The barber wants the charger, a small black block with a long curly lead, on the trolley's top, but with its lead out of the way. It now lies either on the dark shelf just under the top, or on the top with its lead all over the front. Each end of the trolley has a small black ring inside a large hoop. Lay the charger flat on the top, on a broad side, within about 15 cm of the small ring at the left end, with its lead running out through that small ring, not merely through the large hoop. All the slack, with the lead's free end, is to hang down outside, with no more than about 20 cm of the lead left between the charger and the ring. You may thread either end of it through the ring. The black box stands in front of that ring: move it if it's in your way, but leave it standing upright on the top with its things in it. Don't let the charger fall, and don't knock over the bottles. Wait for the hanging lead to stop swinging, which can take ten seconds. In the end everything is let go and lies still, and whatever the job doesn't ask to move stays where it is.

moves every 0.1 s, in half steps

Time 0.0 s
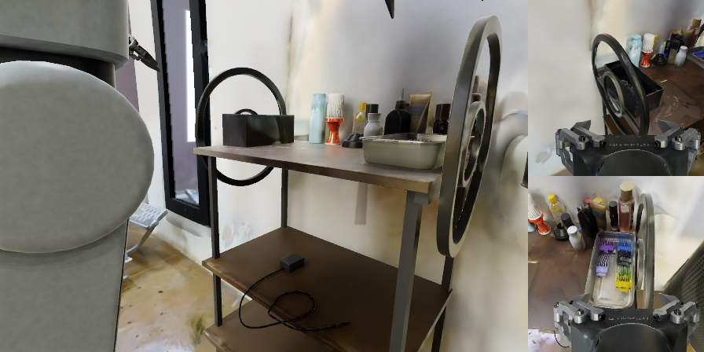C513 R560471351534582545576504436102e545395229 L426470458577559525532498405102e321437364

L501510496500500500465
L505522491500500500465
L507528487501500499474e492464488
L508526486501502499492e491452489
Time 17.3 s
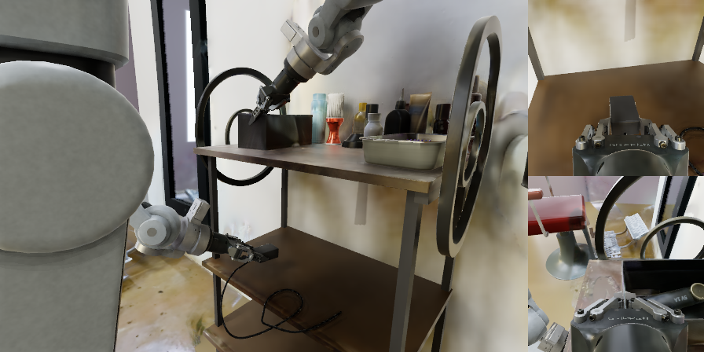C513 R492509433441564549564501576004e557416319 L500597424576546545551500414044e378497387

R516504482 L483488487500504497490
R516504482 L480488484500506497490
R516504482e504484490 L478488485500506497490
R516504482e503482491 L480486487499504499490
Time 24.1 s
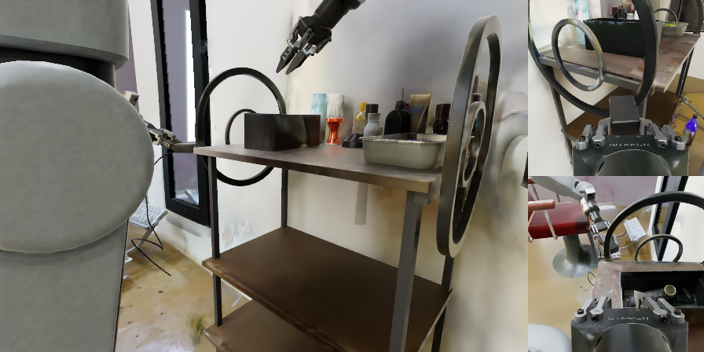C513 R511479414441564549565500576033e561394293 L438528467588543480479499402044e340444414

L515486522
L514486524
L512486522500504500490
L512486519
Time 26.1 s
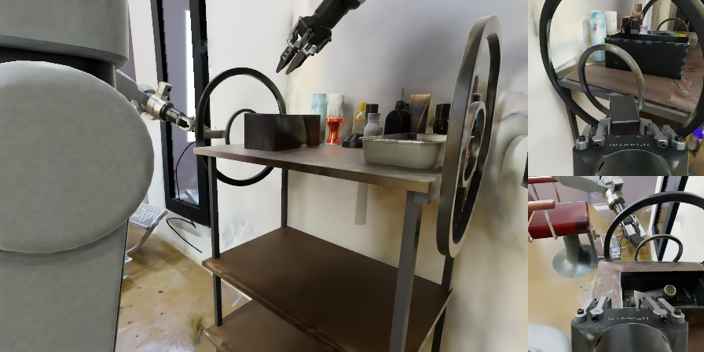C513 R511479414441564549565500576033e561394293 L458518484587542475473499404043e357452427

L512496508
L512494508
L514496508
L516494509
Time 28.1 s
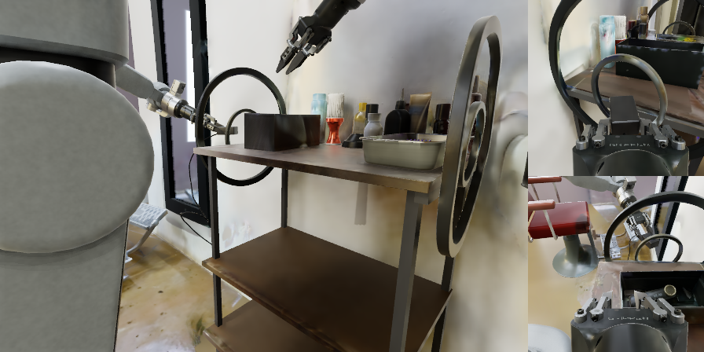C513 R511479414441564549565500576033e561394293 L467516491587542474471499404043e367453434

hold
hold
hold
hold
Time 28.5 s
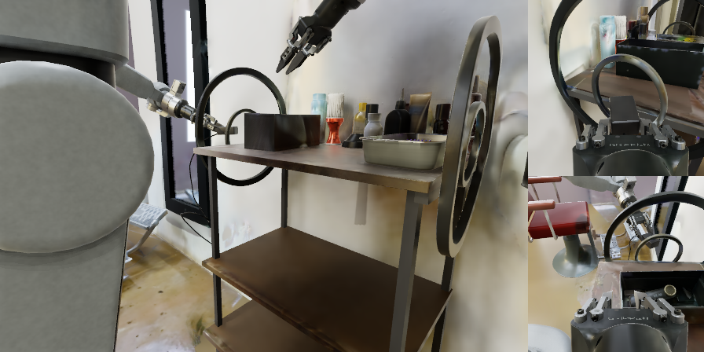C513 R511479414441564549565500576033e561394293 L468515491587542474471499404043e367453434

hold
hold
hold
hold
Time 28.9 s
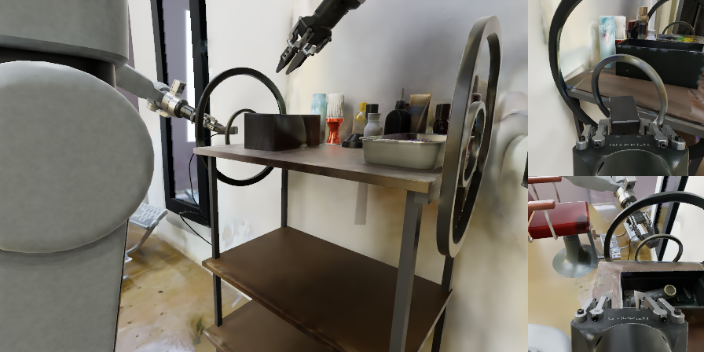C513 R511479414441564549565500576033e561394293 L468515491587542474471500404043e367453434

hold
hold
hold
hold
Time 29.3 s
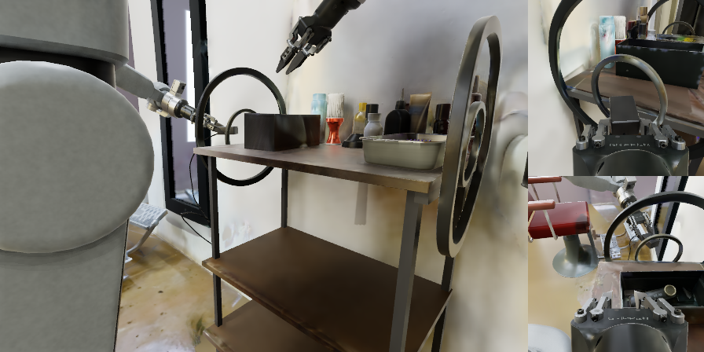C513 R511479414441564549565500576033e561394293 L468515491587542474471500404043e367453434

hold
hold
hold
hold
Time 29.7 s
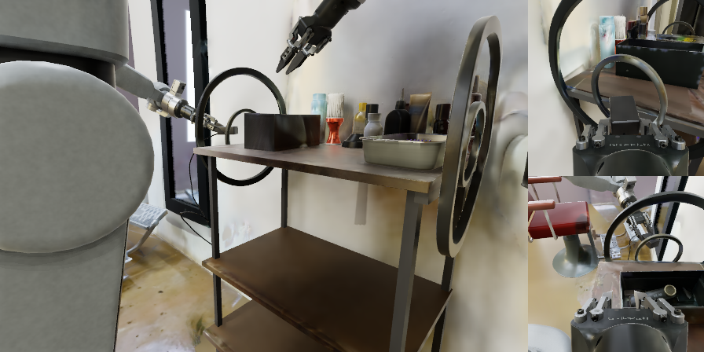C513 R511479414441564549565500576033e561394293 L468515491587542474471500404043e367453434

hold
hold
hold
hold
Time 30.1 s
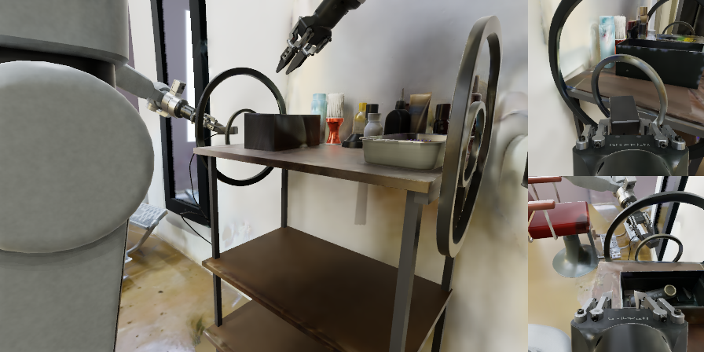C513 R511479414441564549565500576033e561394293 L468515491587542474471500404043e367453434

hold
hold
hold
hold
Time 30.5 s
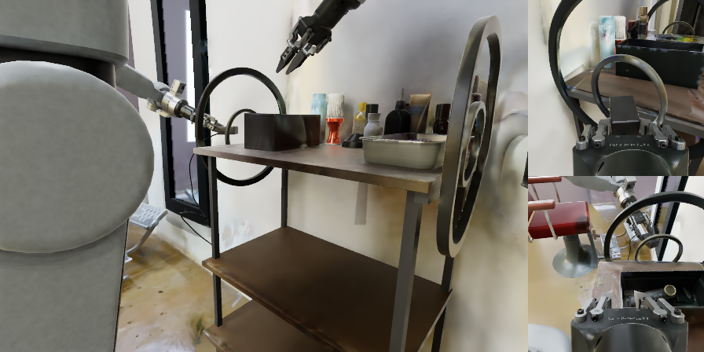C513 R511479414441564549565500576033e561394293 L468515491587542474471500404043e367453434

hold
hold
hold
hold
hold
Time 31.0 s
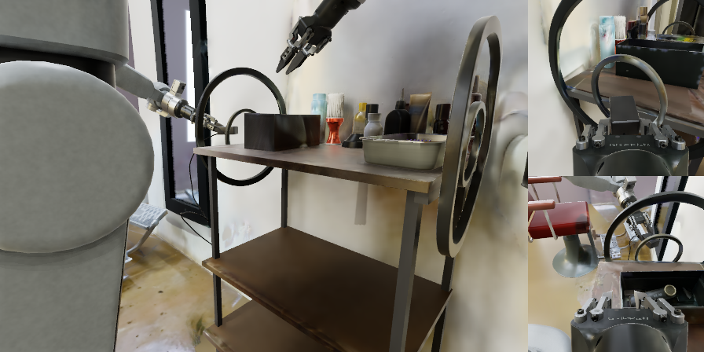C513 R511479414441564549565500576033e561394293 L468515491587542474471500404043e367453434

hold
hold
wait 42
L513502495500504500490
L522502491500508500490
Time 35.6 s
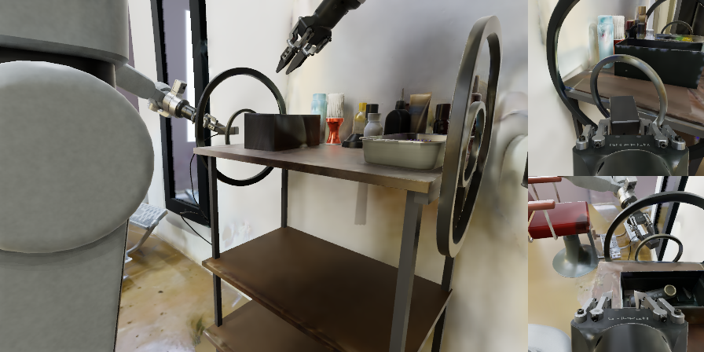C513 R511479414441564549565500576033e561394293 L469516490586542472469500405043e369453434

L528502490500508500490
L525504493500506500490
L525504493500506500490
L525504491500508500490
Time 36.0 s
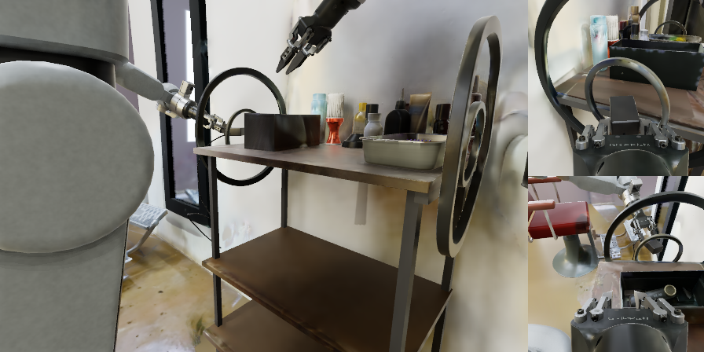C513 R511479414441564549565500576033e561394293 L474516488585542468465500407043e374456435

L525502491500506500490
L525504493500506500490e523494513
L525504491500506500490e527494515
L525506491500506500490
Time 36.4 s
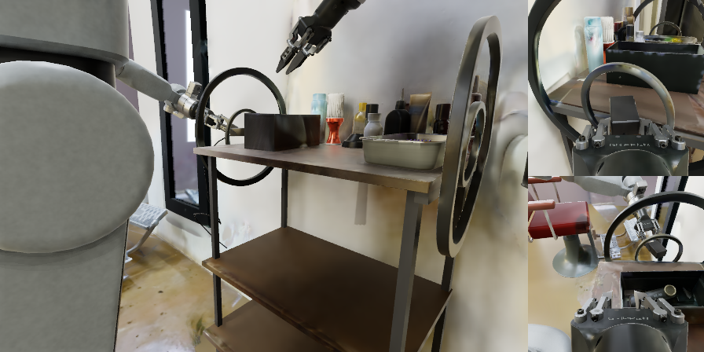C513 R511479414441564549565500576033e561394293 L480516486583541464460500408043e379456437

L521506492499506501490
L522504494
L522502494500502500490
L525504488
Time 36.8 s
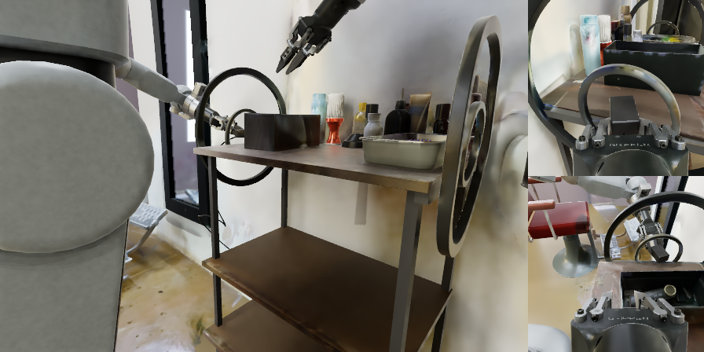C513 R511479414441564549565500576033e561394293 L485518484582541461457499410043e384457438

L529504486500504500490e516492509
L522504488e515490511
L519504491
L522504488
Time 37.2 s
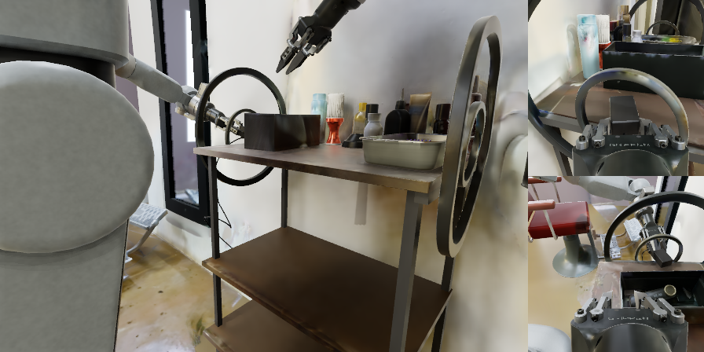C513 R511479414441564549565500576033e561394293 L490518482582542460456499410043e386457439

L525502485500502500490
L522504485
L519502488
L514502491
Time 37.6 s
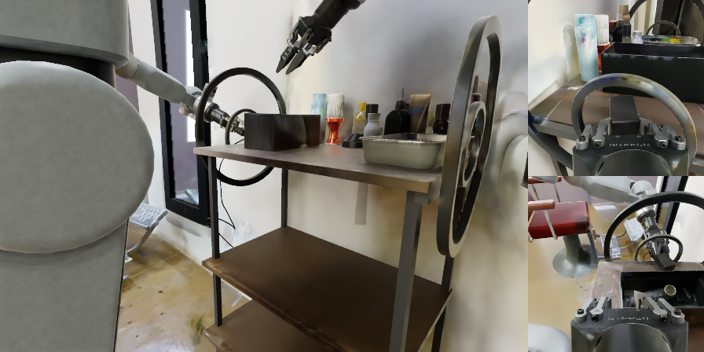C513 R511479414441564549565500576033e561394293 L494519480581541459455499410043e387457439

L514502491e506490505
L514504491e505490507
L511502491
L510502493
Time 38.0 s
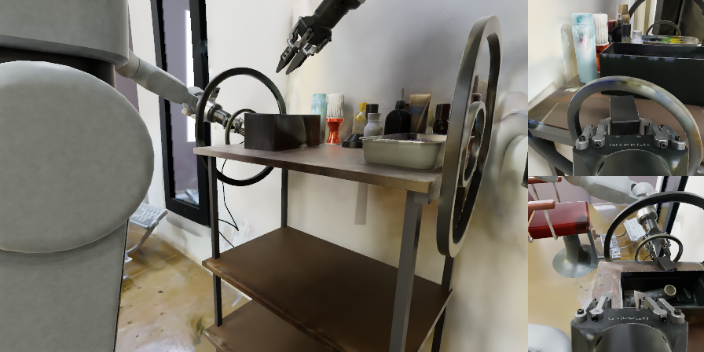C513 R511479414441564549565500576033e561394293 L496519478581541459455499411043e387456440

L511502494
L511502494
L510500493
L510500493
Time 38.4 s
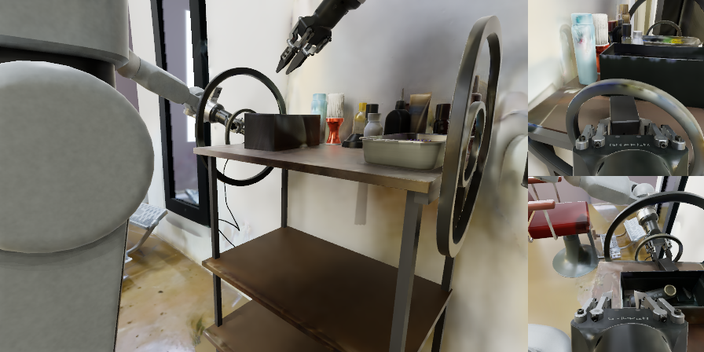C513 R511479414441564549565500576033e561394293 L498519477581541459455499411043e388456440

L510502493
L508504494e506490505
L508506494e507490507
L503506497
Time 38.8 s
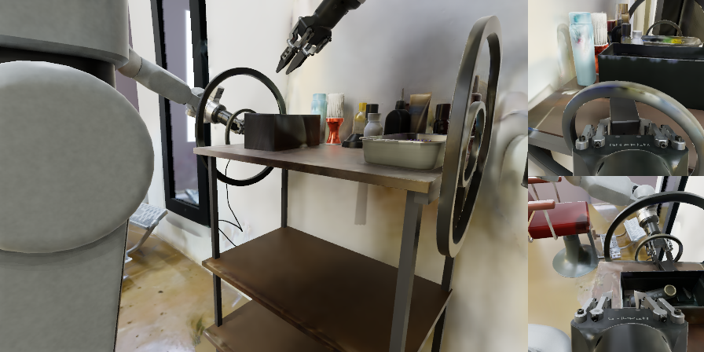C513 R511479414441564549565500576033e561394293 L500520476581541459455499411043e388456440

L504506498
L504508498
L506508497
L504508498
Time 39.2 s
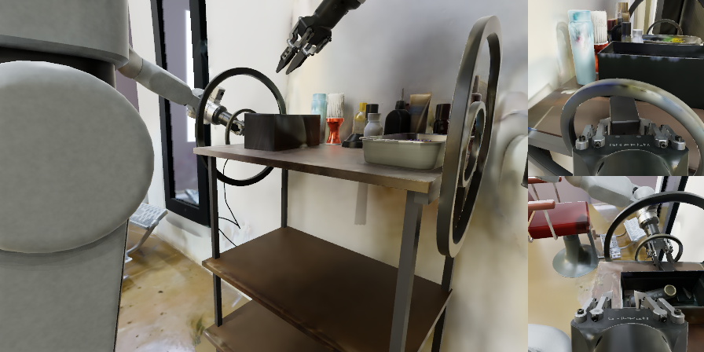C513 R511479414441564549565500576033e561394293 L501521476581541459455499411043e389456440

L501506499
hold
hold
hold
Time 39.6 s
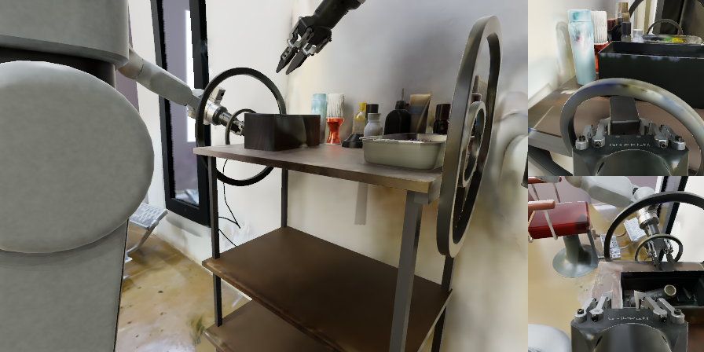C513 R511479414441564549565500576033e561394293 L501521476581541459455499411043e389456440

hold
L500502500500502500514
L500502500500502500512
L500502500500500500510
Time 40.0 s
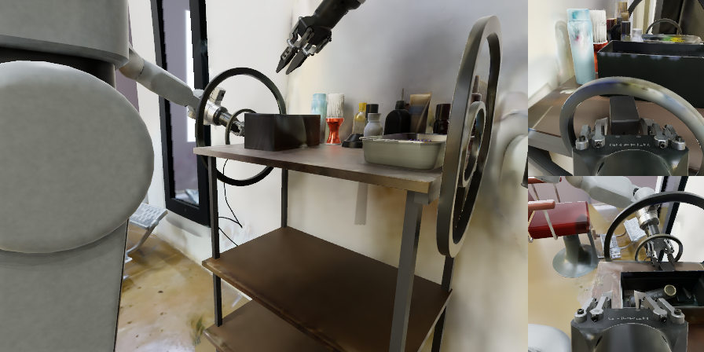C513 R511479414441564549565500576033e561394293 L501522476581541459455499411053e390456440

hold
hold
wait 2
L490496505
L479494511
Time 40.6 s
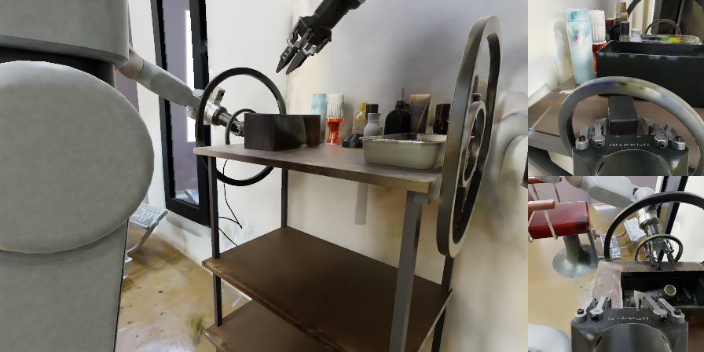C513 R511479414441564549565500576033e561394293 L501522475581541458454499411054e390456440

L472492518
L472492518
L474494517
L483496512
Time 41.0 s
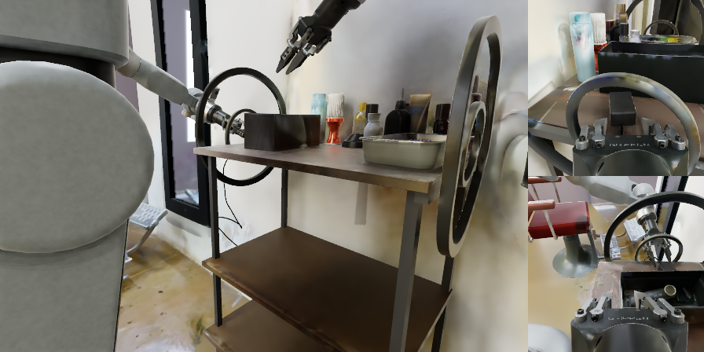C513 R511479414441564549565500576033e561394293 L496520478581541458454500411054e388455441

L483496512
L479492514
L472492518
L472492518
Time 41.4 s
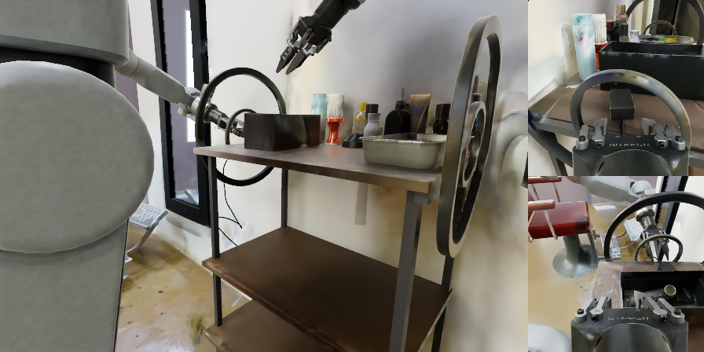C513 R511479414441564549565500576033e561394293 L491519480581541458454499411054e386454441

L474492517
L477492516e493484505
L458472521500494500521e462468503
L436456525500490503521
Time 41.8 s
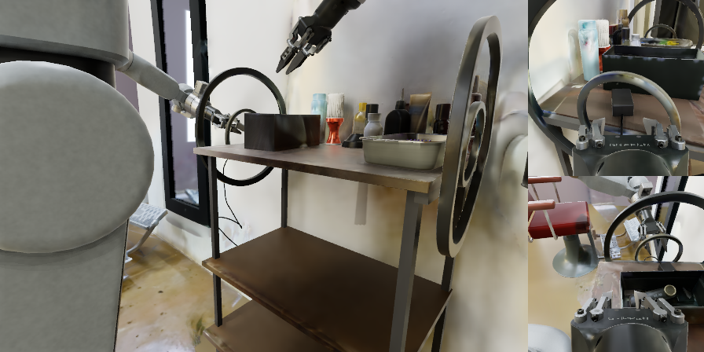C513 R511479414441564549565500576033e561394293 L483514485582541461457499410065e382449441

L430440520501486501514
L442430506501486499500
L470458494500494500500
L495488490
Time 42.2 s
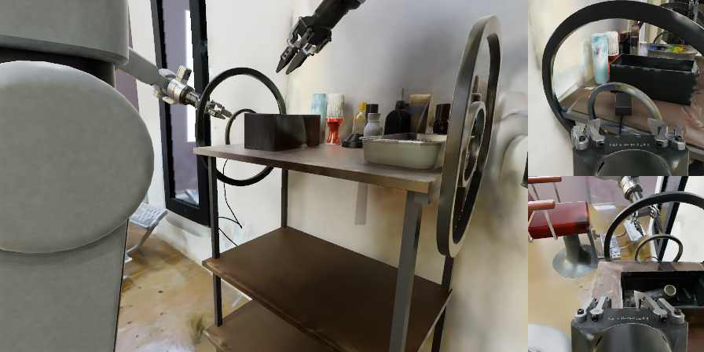C513 R511479414441564549565500576033e561394293 L473504488585542468465500406074e367440439

L507502490
hold
hold
hold
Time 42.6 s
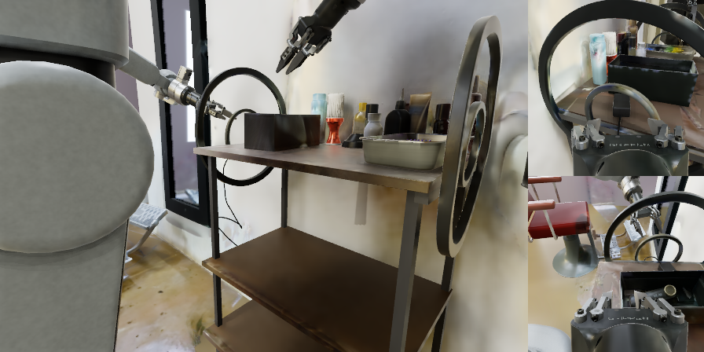C513 R511479414441564549565500576033e561394293 L473504487585541467464500407074e368440439

hold
hold
hold
hold
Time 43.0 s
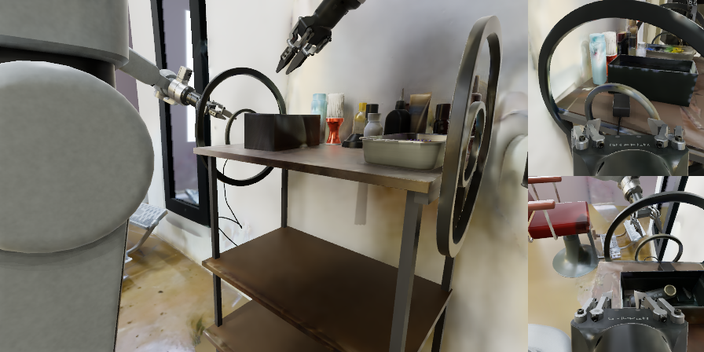C513 R511479414441564549565500576033e561394293 L473504487585541467464500407074e368440439

hold
hold
hold
hold
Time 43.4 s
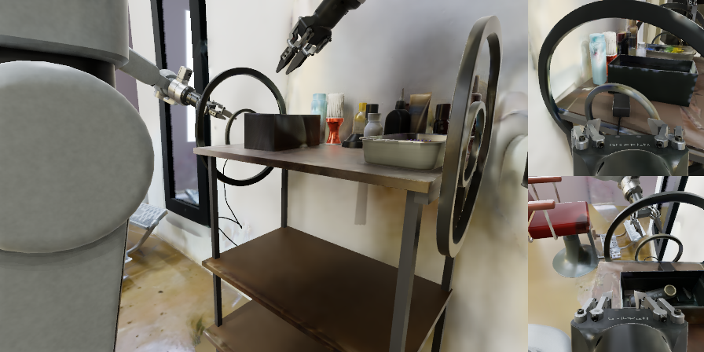C513 R511479414441564549565500576033e561394293 L473504487585541467464500407074e368440439

hold
hold
hold
hold
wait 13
done
